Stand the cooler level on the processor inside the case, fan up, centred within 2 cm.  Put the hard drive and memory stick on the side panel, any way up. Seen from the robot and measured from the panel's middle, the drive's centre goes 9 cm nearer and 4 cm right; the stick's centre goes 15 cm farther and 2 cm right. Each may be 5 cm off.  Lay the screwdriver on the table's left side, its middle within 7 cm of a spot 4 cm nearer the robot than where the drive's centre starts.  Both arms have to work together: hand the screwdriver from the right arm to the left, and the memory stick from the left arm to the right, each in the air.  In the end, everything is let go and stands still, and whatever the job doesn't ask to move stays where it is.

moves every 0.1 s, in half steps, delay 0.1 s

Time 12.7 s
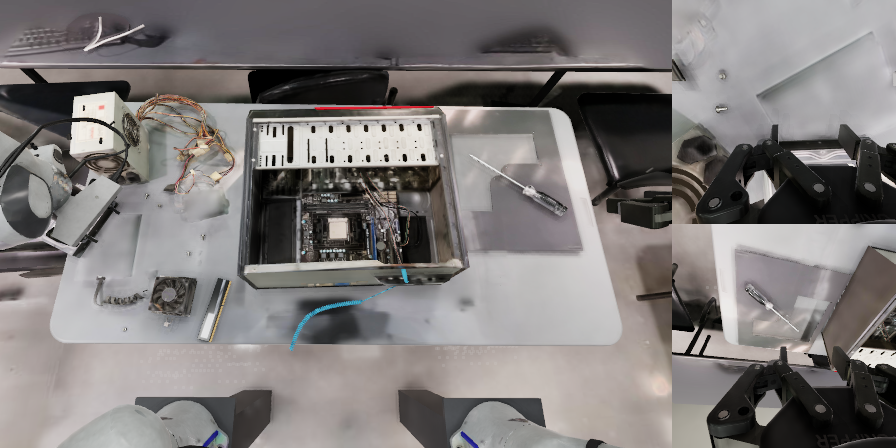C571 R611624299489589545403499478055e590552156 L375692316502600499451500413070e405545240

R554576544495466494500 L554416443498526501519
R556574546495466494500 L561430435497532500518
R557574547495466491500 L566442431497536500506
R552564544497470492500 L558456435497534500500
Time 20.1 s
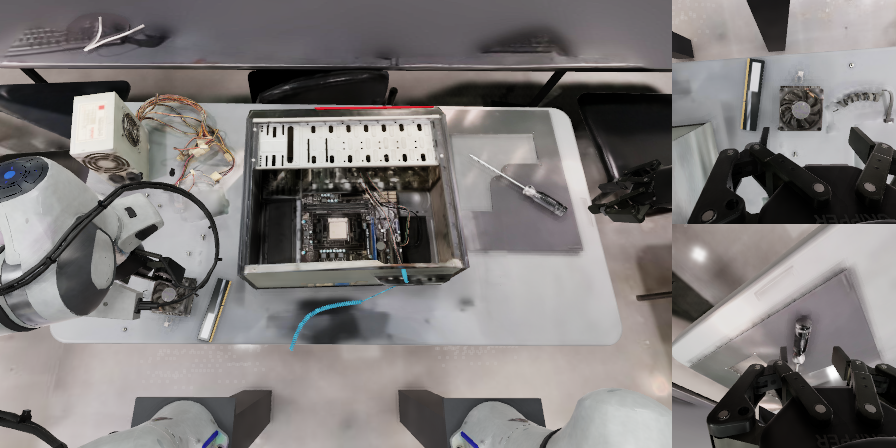C571 R642676321469593521442499419055e628550216 L417673279499599486400500509089e440537195

R469572519503506500500 L500586490
R471558518504508502500 L502576493
R471556518504508502500 L505578496
R477550516504508502500 L504574499
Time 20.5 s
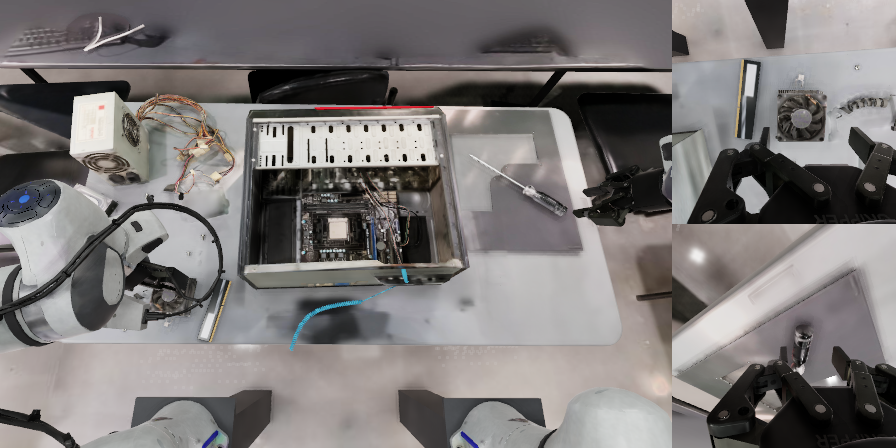C571 R638684323469593520443499418055e631553220 L417681277499599488400500509089e438536200

R481548515503508500500 L503570500
R483536513503508500500 L500560497
R485530514503508500500 L498556497
R488524514503508500500 L494550499
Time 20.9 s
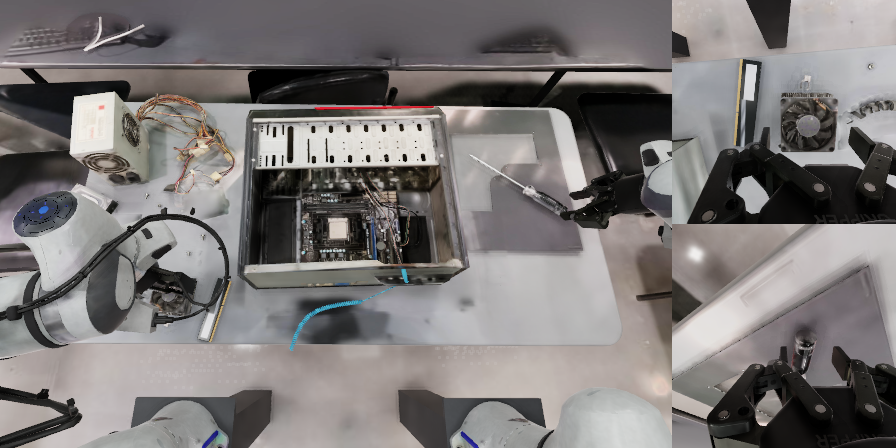C571 R636690324469593520443499418055e635557223 L418687276500599488401501511089e434535208

R491522515503510500500 L494546499
R493520513503510500500 L496544498
R494518515503508500500 L499544498
R494518515503508500500 L499544498
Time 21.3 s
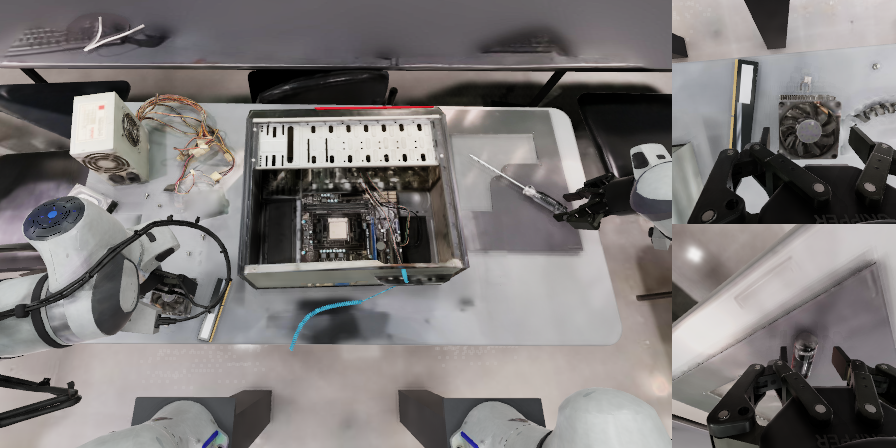C571 R635694324469593520443499418055e636558224 L417690276499599487401501511089e432535213

R493516518503508500500 L499542498
R496510518504508499500 L500538497
R499504518504508499500 L502532499
R502500516504510499500 L503526500
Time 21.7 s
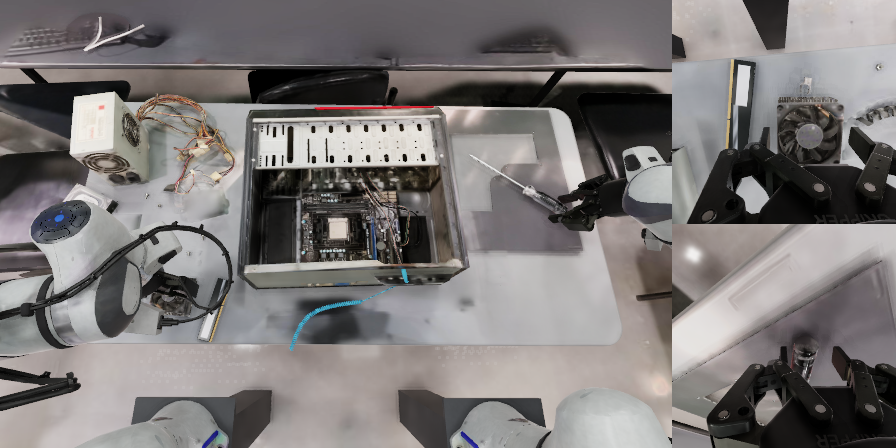C571 R634696324469593520443499418055e637559226 L417693276499599487401501511089e431535216

R504498515504510499500 L501522502
R503498513503508500500 L501522502
R503498513503508500500 L501522502
R503498513503508500500 L501522502
R503498513503508500500 L501522502
R501498512503508500500 L501522502
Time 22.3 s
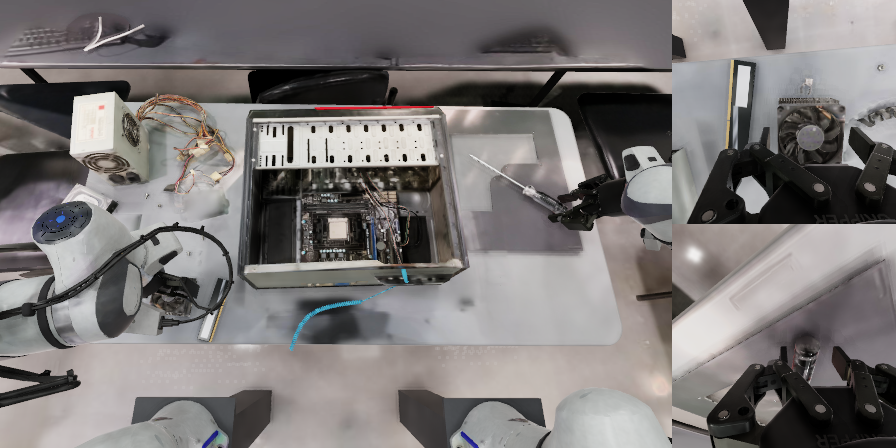C571 R634696325470593520443499418055e637560226 L417693276499599487401500511089e430535217

R500498513503508500500 L503520500
R500498513503506500500 L504516499
R500498513503506500500 L504510502
R500498510503506500500 L501504504
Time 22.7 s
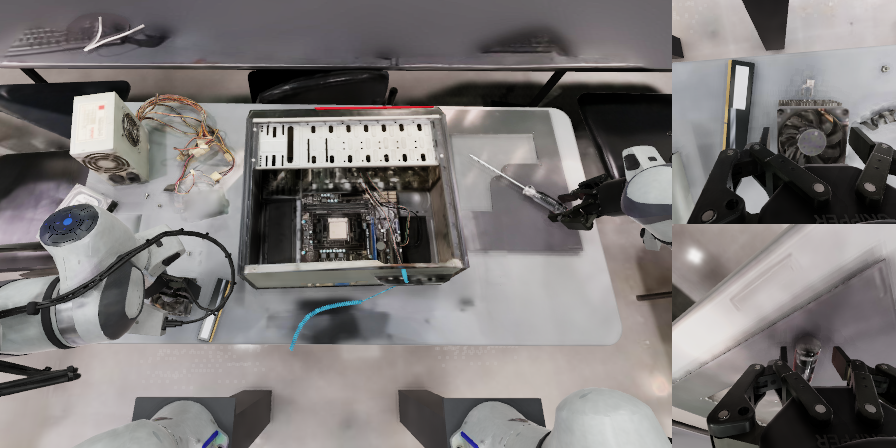C571 R634696325470593520442499419055e637560226 L417695275499599486401500510089e430536220

R500498510503506500500 L501500507
R500498510503506500500 L501500507
R500498510503506500500 L501500507
R500498510503506500500 L502500506
R500498510504504499500 L502500506
R500498510504504499500 L501500504
R499498508 L501500504
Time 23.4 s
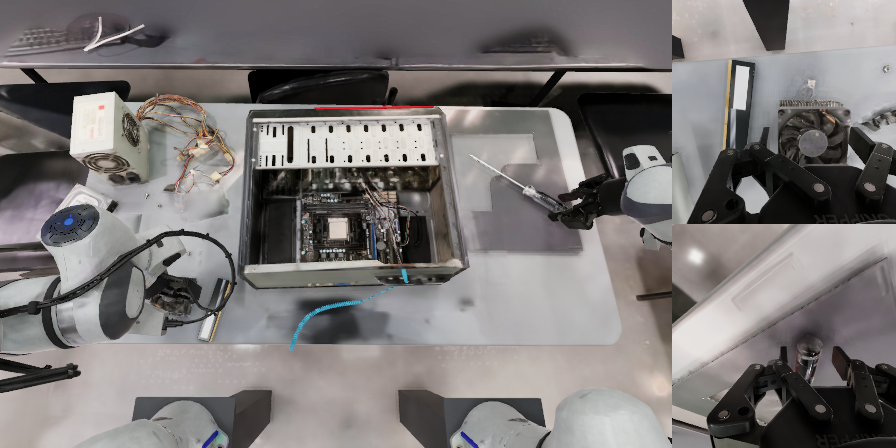C571 R634696326470593521441499419055e637560226 L417696275499599486401500510089e429536220

R498498504 L499500506
R498498504 L499500506
L501500504
L501500504
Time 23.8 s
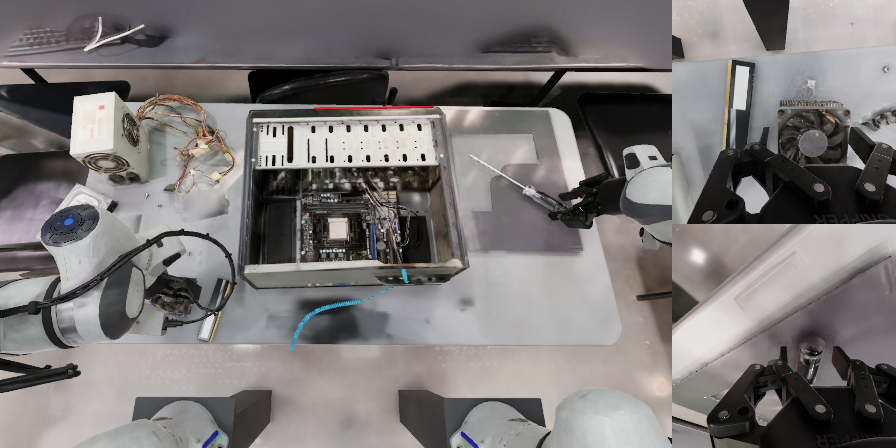C571 R635696326470593522440500420055e637560226 L417696275499599486401500510089e429536220

L501500504
L501500504
L501500504
L501500504
L501500504
hold
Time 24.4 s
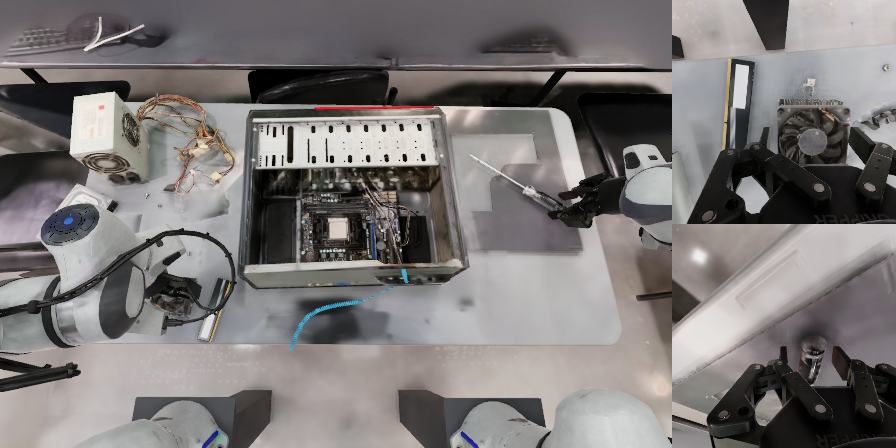C571 R634696327470593522440500420055e637560226 L417695276499599487401500510089e429536220

hold
R499500496
R499500496
hold
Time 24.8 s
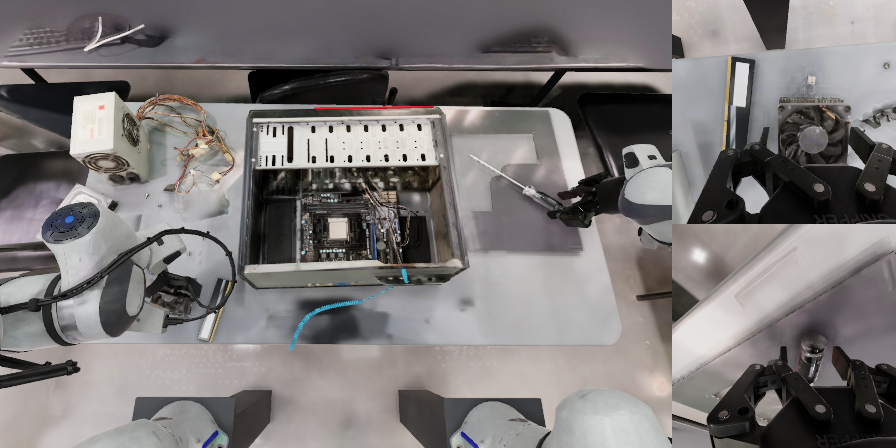C571 R634696327470593523440500420055e637560226 L417696276499599486401500510089e429536221

hold
hold
hold
hold
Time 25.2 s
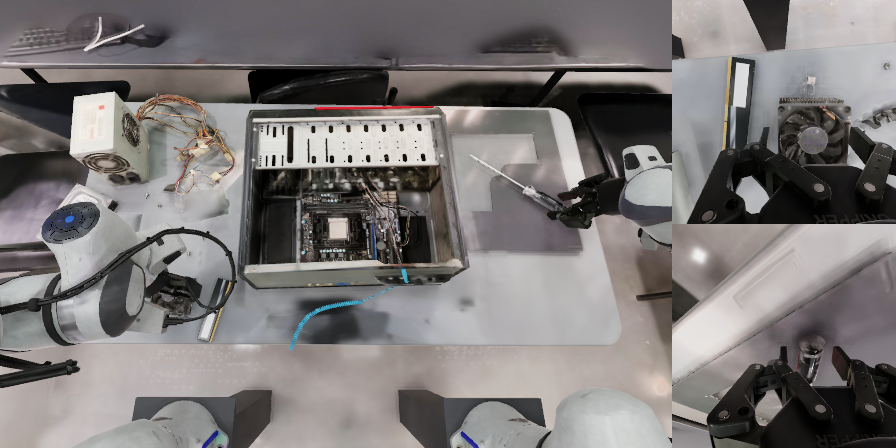C571 R634696326470593523440500420055e637560226 L417696276499599486401500510089e429536221

hold
R502500499500500500460 L500500500500500500460
R502500499500500500460 L500500500500500500460
R502500499500500500460 L500500500500500500460
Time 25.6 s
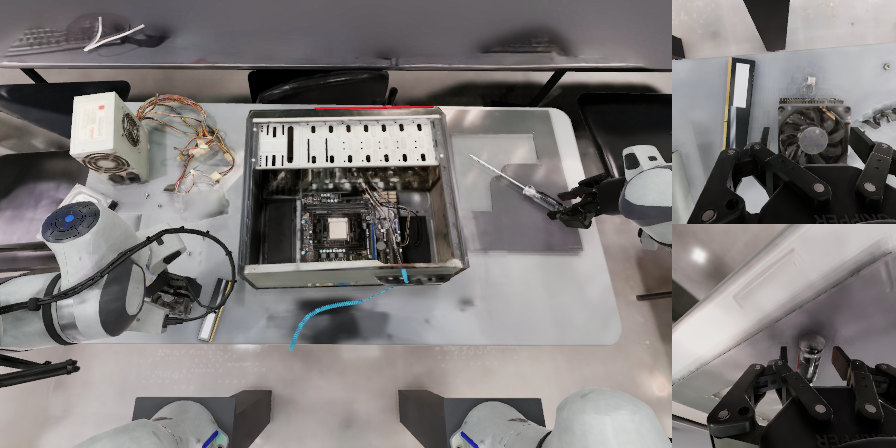C571 R634696326470593523440500420039e637560225 L417696276499599486401500510073e429536221

R500500500500500500461 L500500500500500500460
R500500500500500500474 L500500500501500502460
R500500500500500500474 L500500500501500502460
R500500500500500500474 L500500500500500500460
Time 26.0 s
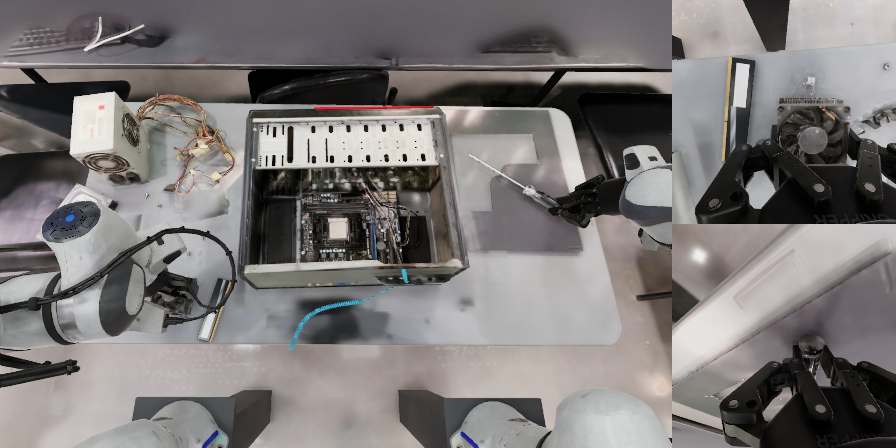C571 R634696326470593523440500420027e637560225 L417696276499599486401500510071e429536221

hold
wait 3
R500474500 L500476503
R500450500 L501450507
R502424499 L499422511
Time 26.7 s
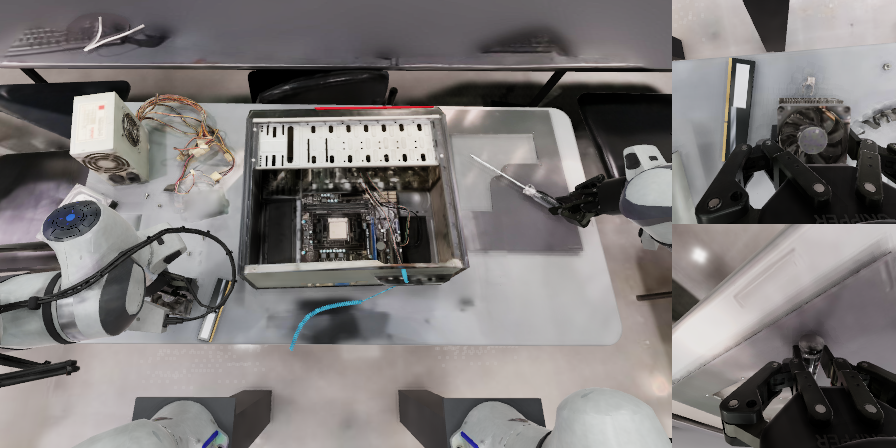C571 R634694327470592524440501420027e637559224 L417695276499599484400501510071e430536219

R501408492 L499396518
R503402485494500499490 L499382518508504501490
R501400482492502499490 L502376516510504503490
R498428481492502499490 L507406509511504501490
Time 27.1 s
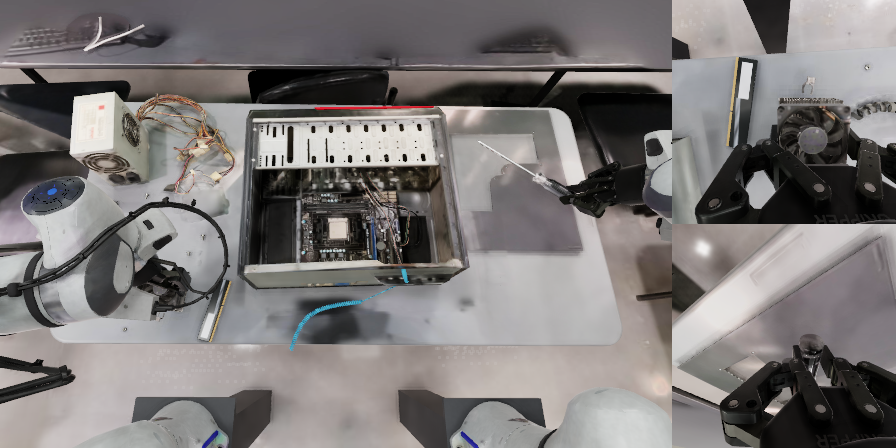C571 R635681329469592526440503420027e635556218 L415684278499598482400500508071e434535211

R495458481492502499490 L511436504510504500490
R494484482492502499490 L513464500510504497490
R489496483493502501490 L515480496506504495490
R489496486494502502490 L515488496506504495490
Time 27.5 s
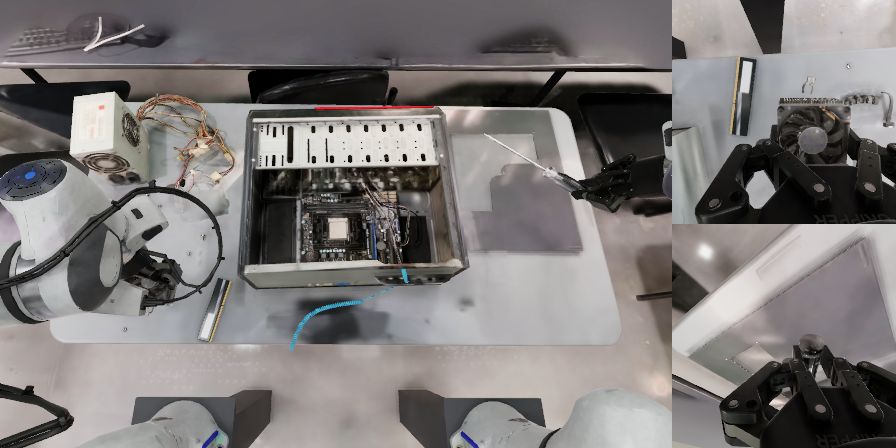C571 R635676328471592525440503420027e632553216 L415677279496599483400498508071e437536202

R493496488494502502490 L516488495506504495490
R494494489494502502490 L515488496506504495490
R494494489494502502490 L515488496506504495490
R494494489494502502490 L515488496506504495490
R494494489494502502490 L515488496506504495490
R494494489494502502490 L515488496506504495490
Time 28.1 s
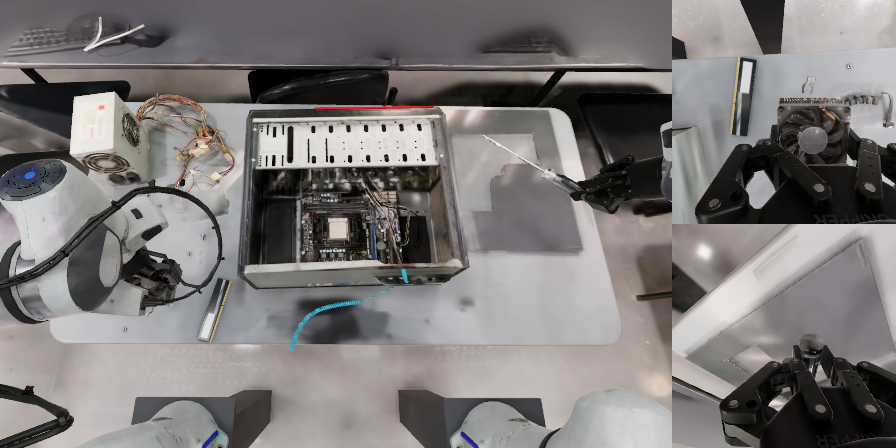C571 R635677327470592525440502420027e631552216 L415677279497599483400498509071e437536202

R495494491 L512488496506504495490
R498494494 L506488495506502498490
R498496497 L502488496
R497498500 L500492497
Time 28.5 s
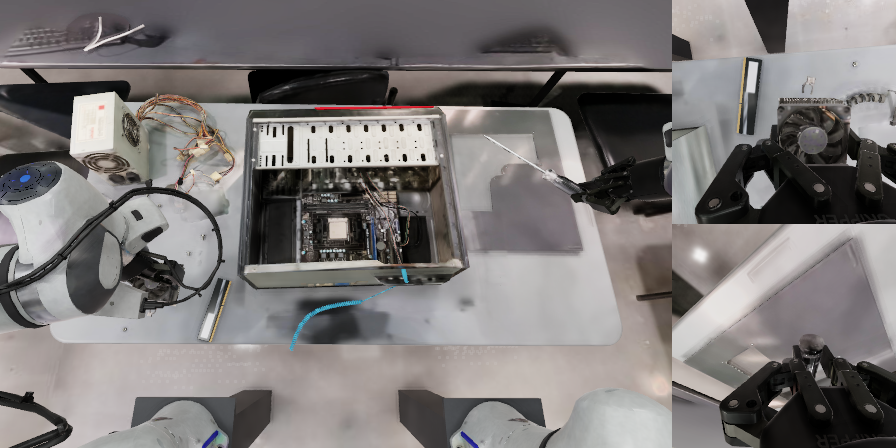C571 R635676326470593523438499421027e630551216 L417676279499599485400500510071e437536200

R497500502 L500494497
R495502504 L499494498
R495502504 L500496500
R495502504 L500494500
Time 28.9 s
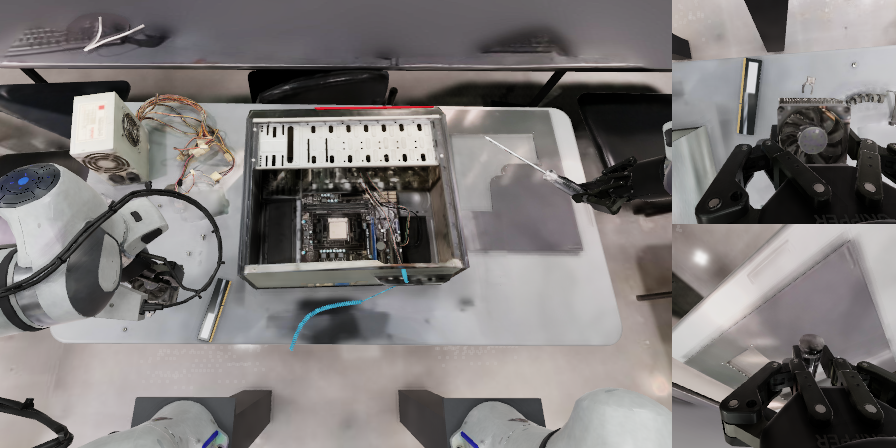C571 R635676326471593522438499421027e629550216 L417676279499599485400500510071e438536199

R496502505 L500494500
R496502505 L500494500
R496502505 L500494500
R496502505 L500494500
R496502505 L500496500
R496502505
R498502504
hold
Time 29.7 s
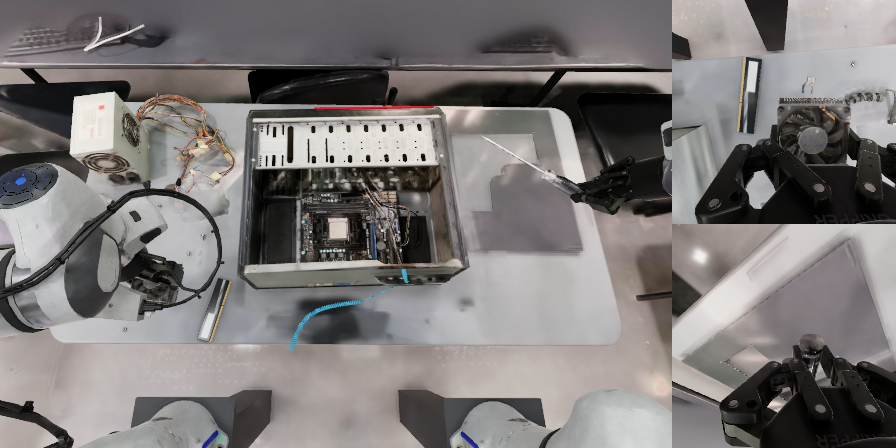C571 R634675326470593522439500420027e629550217 L417676279498599486400500510071e438536198

hold
R504502502
R504500502
hold
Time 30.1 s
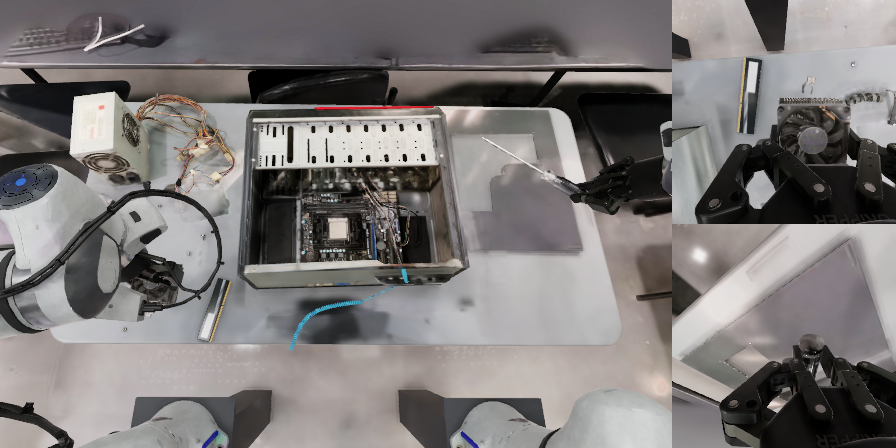C571 R634676326470593522440500420027e629550217 L417676279498599486400500510071e438536198

R501498504
R501498504
R495474504 L506476508
R490450503500498500490 L512454516
R484424499500496500490 L521428527
R485408491499494498490 L524410537
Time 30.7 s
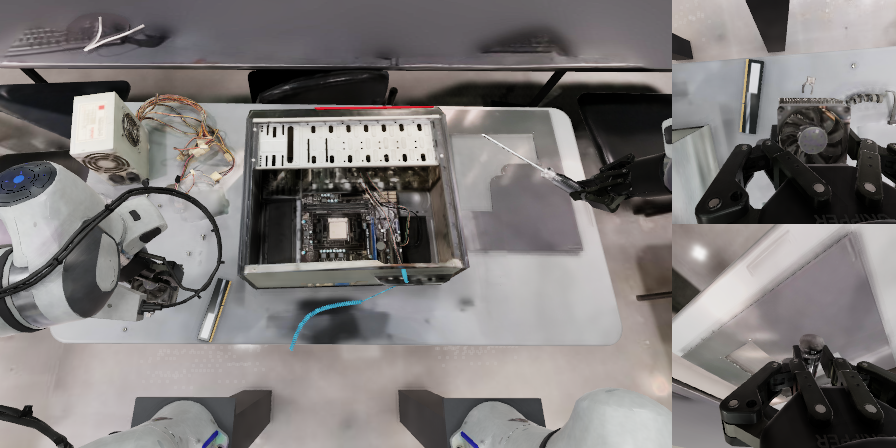C571 R632672327468592523440500420027e627549215 L418672279499599485401500510071e439537195

R488402484498494497490 L525404542501496502490
R490404480496494495490 L525404542
R490422480496496495490 L521420537501494502490
R490438480496496495490 L520438532500492500490
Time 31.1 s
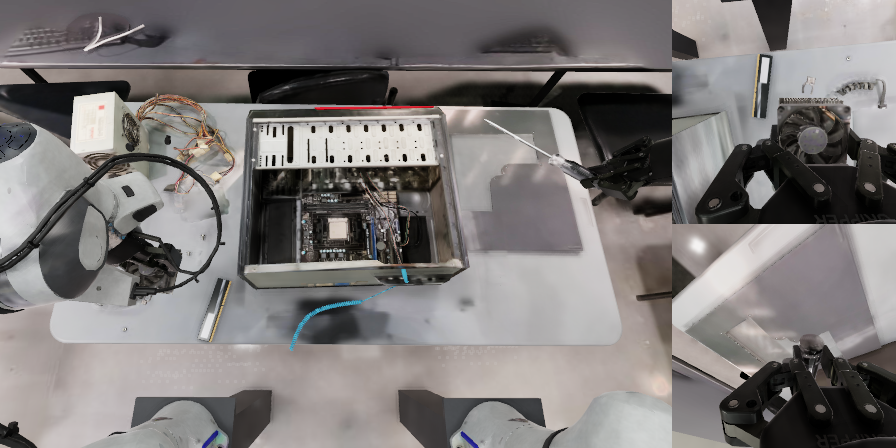C571 R629657327468592523443500418027e622545210 L422658284499599486401500511071e441538188

R491452482 L518450529498492501490
R491458482 L515458526498492501490
R478452482496498498490 L526450533498492501490
R462444481 L538440539498492501490
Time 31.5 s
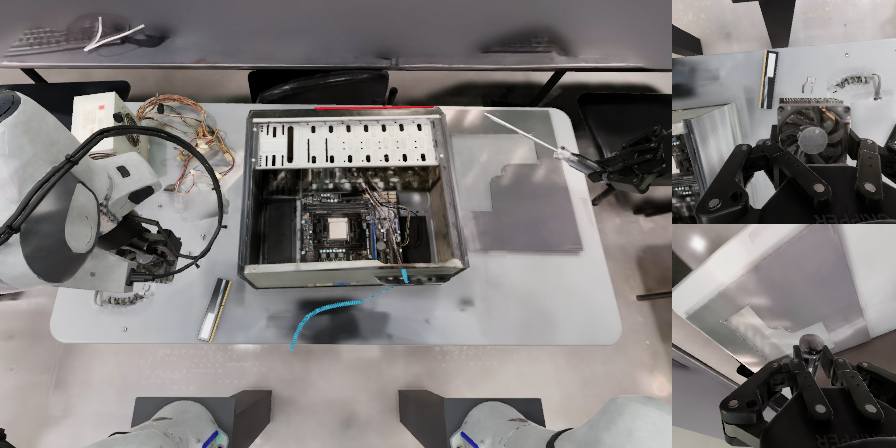C571 R626650326468592522446501416027e618543206 L425652286499599487401501511071e442539186

R443448479496498498490 L554436544498492501490
R427456478 L565436548500492503490
R418474475497502500490 L575448548498490504490
R414486473498502501490 L580460547498490504490
